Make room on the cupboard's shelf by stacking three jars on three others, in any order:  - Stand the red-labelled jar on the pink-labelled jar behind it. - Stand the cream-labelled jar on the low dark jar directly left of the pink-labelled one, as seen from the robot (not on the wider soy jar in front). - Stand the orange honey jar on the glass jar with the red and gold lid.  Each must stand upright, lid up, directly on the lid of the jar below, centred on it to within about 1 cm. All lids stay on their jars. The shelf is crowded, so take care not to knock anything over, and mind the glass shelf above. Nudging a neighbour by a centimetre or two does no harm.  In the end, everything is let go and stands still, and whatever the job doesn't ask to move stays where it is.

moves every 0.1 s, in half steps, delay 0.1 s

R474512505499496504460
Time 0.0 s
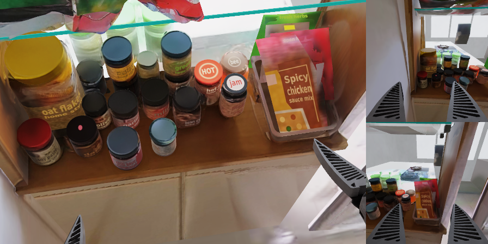C562 R568671332482536592598495521119e580623171 L444671293479535591598500522119e472600140

R447522511496490507460
R419536518497482504467
R401542524498476500490
R395546525498474500500
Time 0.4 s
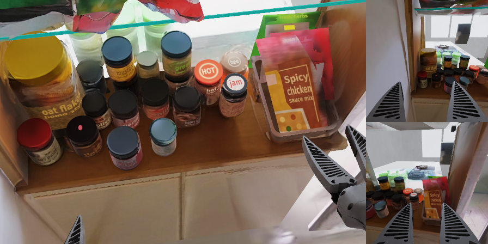C562 R554678335472537588595499531065e582631176 L444671293479535591598500522119e472600140

R392542527498474500500
R394542527498474498500
R394542529500474498500
R396544529500474498500
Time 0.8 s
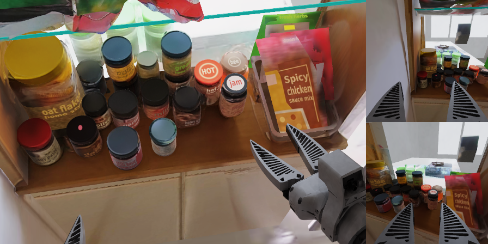C562 R532688339456539581588499548065e586646188 L444671293479535591598500522119e472600140

R396544529500474498500
R396542529500474498500
R398542530499476496500
R406538528499478496500
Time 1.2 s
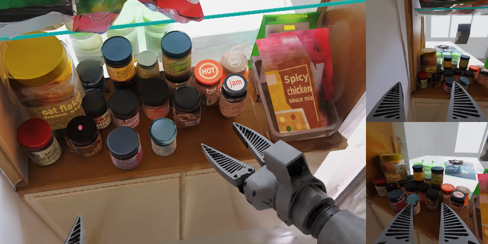C562 R513696343444540572579500561065e587656201 L444671293479535591598500522119e472600140

R415534527500478498500
R434528523500482498500
R447520520502488498500
R471508512502494498500
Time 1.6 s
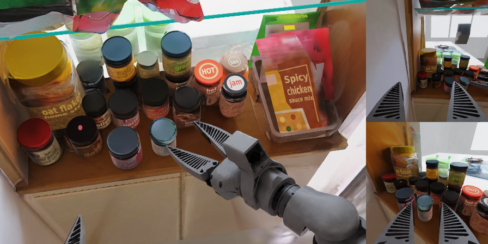C562 R496704347435542563569499572065e585664215 L444671293479535591598500522119e472600140

R491498506
R498498502
hold
hold
